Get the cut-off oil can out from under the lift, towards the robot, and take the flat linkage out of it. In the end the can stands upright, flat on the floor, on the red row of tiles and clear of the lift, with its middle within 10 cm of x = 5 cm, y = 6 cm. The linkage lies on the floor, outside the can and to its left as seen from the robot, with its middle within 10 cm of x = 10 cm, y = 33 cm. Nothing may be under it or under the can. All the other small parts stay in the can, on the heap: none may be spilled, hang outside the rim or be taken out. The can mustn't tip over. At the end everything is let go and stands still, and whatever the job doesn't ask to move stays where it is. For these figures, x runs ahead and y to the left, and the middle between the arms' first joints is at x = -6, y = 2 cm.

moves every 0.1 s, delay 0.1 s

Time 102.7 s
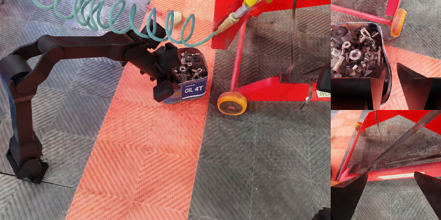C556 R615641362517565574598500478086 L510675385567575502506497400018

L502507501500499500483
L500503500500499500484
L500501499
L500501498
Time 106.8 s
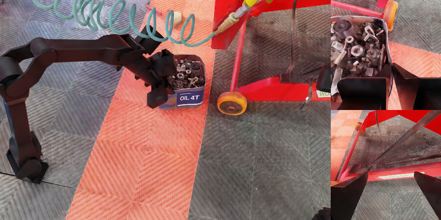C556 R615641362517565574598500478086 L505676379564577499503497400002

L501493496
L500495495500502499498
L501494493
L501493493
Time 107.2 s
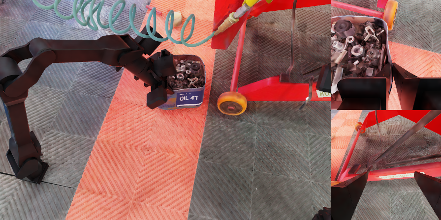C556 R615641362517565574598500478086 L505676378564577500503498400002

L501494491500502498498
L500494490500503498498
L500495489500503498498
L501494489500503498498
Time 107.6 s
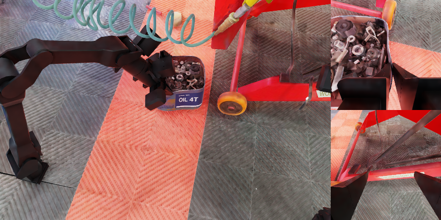C556 R615641362517565574598500478086 L504675377564577500502498400002

L501493488500503498498
L501495487500503498498
L500495486500503498498
L500495485499504499498
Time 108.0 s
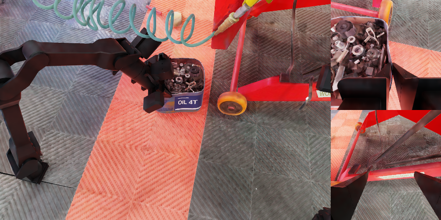C556 R615641362517565574598500478086 L503675374564577500501499400002

L500496484499504499498
L500495484499504498498
L500495483499504498498
L500495484500504498498
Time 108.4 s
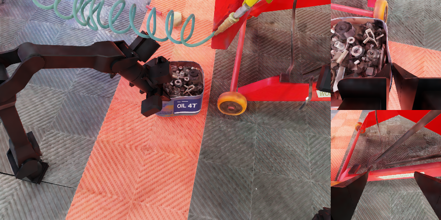C556 R615641362517565574598500478086 L502675370564577498498499400002

L499495483500504498498
L499496483499504499498
L499496484499504499498
L499496483499504499498
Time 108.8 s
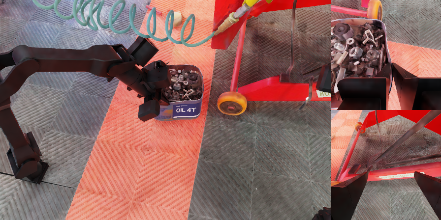C556 R615641362517565574598500478086 L501675366564577497496499400002

L499497483499504499498
L500500500500500500499
L500500500500500500499
L503494500498502498498
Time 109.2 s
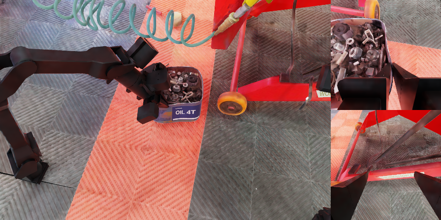C556 R615641362517565574598500478086 L500675365564577495495497400002

hold
L501498500
hold
hold
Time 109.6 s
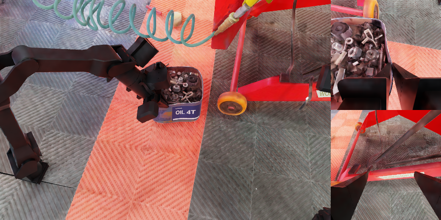C556 R615641362517565574598500478086 L500675365563577494494497400002

L501498500
L501496499501501499498
L501494498
L500494498500502500498
L500495498
L500496496
L501496496
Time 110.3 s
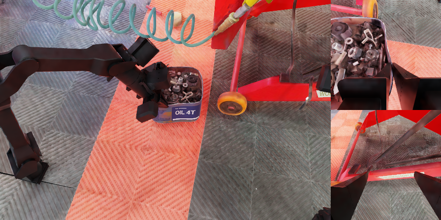C556 R615641362517565574598500478086 L500675365562578493493497400002

L501496494
L500496494500502499498
L500496492
L500496491
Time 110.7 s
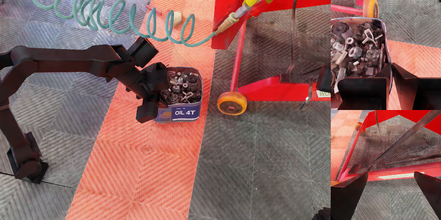C556 R615641362517565574598500478086 L500675365562578494493498400002

L500496490499503498498
L501496489499503498498
L500496489499503499498
L500495488499503499498
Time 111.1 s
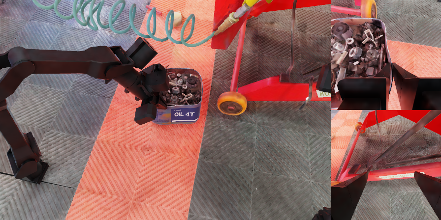C556 R615641362517565574598500478086 L499675363563578494492499400002

L500497486499504499498
L500496486499504498498
L500496486499504499498
L500497484499504499498
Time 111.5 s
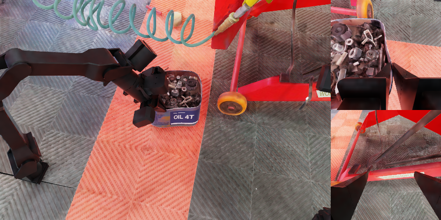C556 R615641362517565574598500478086 L498675360562578493490499401003

L500497484499504499498
L499497483499504499498
L499496483499504499498
L499497482499505499497
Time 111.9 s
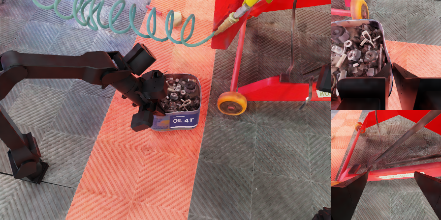C556 R615641362517565574598500478086 L498674356562578491487499401003

L499497482499505498497
L499497482499505499497
L500500500500500500498
L500500500500500500497
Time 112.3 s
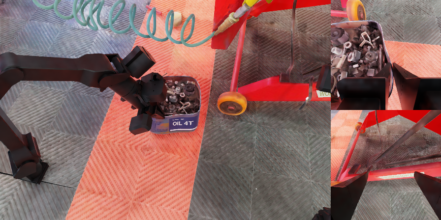C556 R615641362517565574598500478086 L498674354562578491485500401003

L503497499498502499497
hold
hold
hold
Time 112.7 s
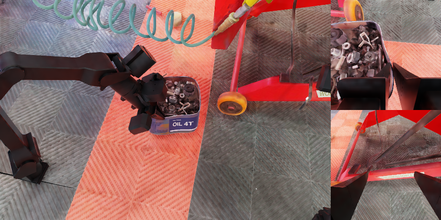C556 R615641362517565574598500478086 L498674354562578489484498401003

hold
L500502500
L500504499
L501505500500499500515
L501506499499499500515
L502509499499498500513
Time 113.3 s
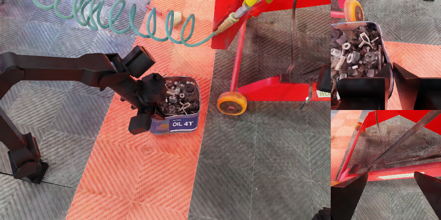C556 R615641362517565574598500478086 L498675353562577487483497401020

L502509502
L501506502500498500483
L500502502500499500484
L500502500500500501495
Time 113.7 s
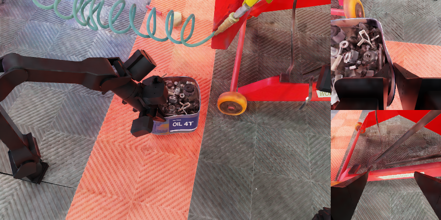C556 R615641362517565574598500478086 L499677354563577490487498401005

L500502498
L500502499
L499500499
L499496498
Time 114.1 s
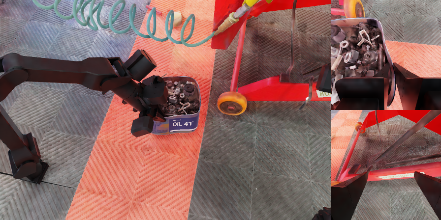C556 R615641362517565574598500478086 L499677354563577490487498401005

L500495498
L500495497499502500496
L500495497
L499496497500503499496
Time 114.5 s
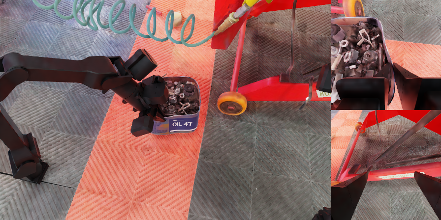C556 R615641362517565574598500478086 L498677354561578489486497401004

L500497495500503499496
L500497494500504499496
L500496494
L500496492
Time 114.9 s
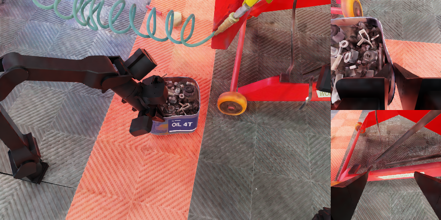C556 R615641362517565574598500478086 L498677354561578489484498401004

L500496491
L500497490499503499496
L500497489499503499496
L501497488499504499496
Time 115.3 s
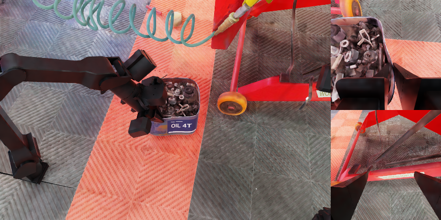C556 R615641362517565574598500478086 L497676353561579489484499401004

L500497486499504499496
L500497487499504499496
L500500500500500500496
L500500500
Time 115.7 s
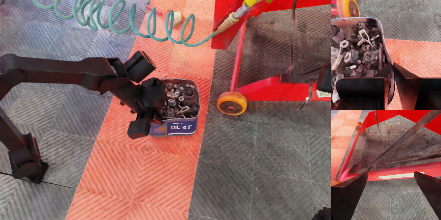C556 R615641362517565574598500478086 L497676351560579489482500402004

L502499503
L502499502
L502498500
L501498500
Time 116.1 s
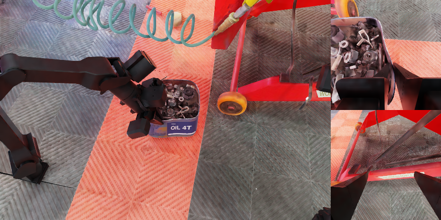C556 R615641362517565574598500478086 L497676351560579487482497402004

L501498501
L501496500499500500496
L501494500
L501493499
L501491499500501499496
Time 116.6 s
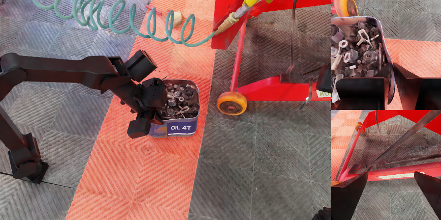C556 R615641362517565574598500478086 L497676351559579486482497402004

L501493498
L501494497500502498497
L501494496500503498497
L501494496500503498497
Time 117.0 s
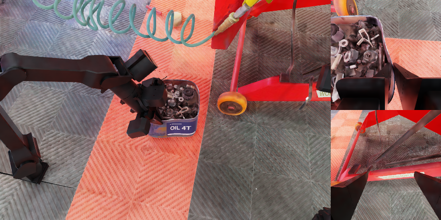C556 R615641362517565574598500478086 L496676351558580486481497402004

L501494495500502498497
L501494494
L501494492500502498496
L501494491499503498496
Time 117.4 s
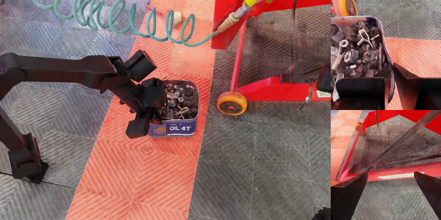C556 R615641362517565574598500478086 L496676351558580487481498402004

L501494491499503498496
L501494490499504498496
L502493489499504498496
L502494488499504498496
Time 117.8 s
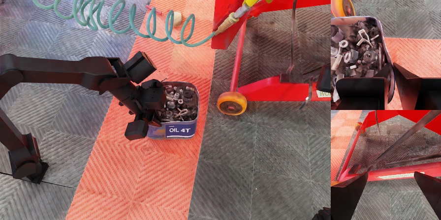C556 R615641362517565574598500478086 L495676349558580485479497402005

L501494488499503498496
L500494488499503498496
L501494486499504498496
L501494486499504498496
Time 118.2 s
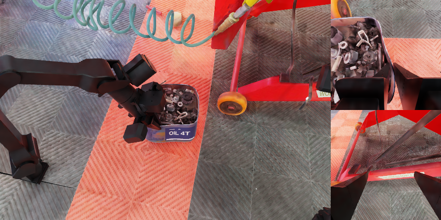C556 R615641362517565574598500478086 L495676346557580484477497403005

L501493486499505498496
L500493485500505498495
L500494485499504498495
L501493485499504497495
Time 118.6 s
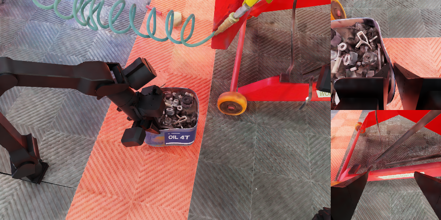C556 R615641362517565574598500478086 L494676342556581482473498404006

L500494486499505498495
L500494486499505498495
L500493485499505498495
L500494484499505498495
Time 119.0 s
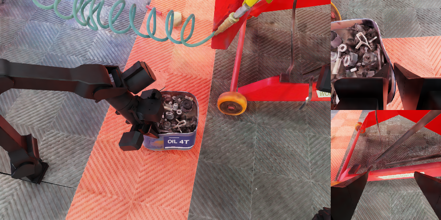C556 R615641362517565574598500478086 L494675339556580480470498405006

L500493485499504498494
L500494485499504498494
L500494486499503497494
L500494485499502498494
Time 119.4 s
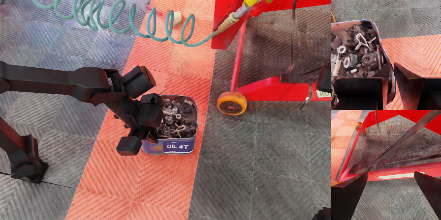C556 R615641362517565574598500478086 L493675335556580479467498406007

L500494485499502498494
L500493485499503498494
L499494486498503498494
L499495485498502498494
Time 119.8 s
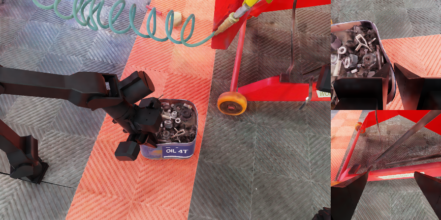C556 R615641362517565574598500478086 L493675331555580478466498406007

L499495485499502498494
L499494485499503498494
L499494485499503498494
L499494485499503498494
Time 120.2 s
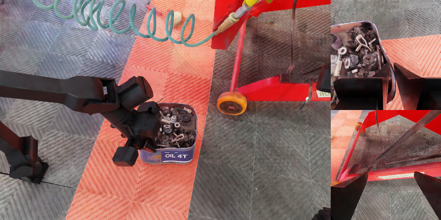C556 R615641362517565574598500478086 L492675328556580478465498406006

L499494485499502499494
L499494486499503498494
L499494486498503498495
L498495486498503498495
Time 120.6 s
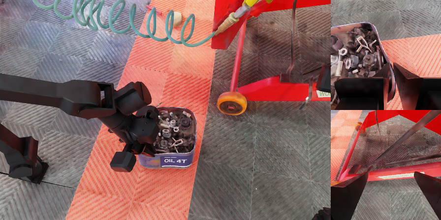C556 R615641362517565574598500478086 L491673324557579477464499407003

L500500500500500500500
L500500500500500500500
L501497499497502499500
hold
